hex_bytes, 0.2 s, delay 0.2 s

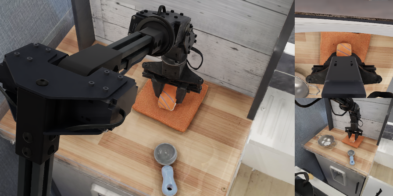R 40 563 383, 1 100 -1, 93 -1 -36, 29. Camera 593, 0 83 55, 100 0 0

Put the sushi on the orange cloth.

8098008007FE8077EC3FA
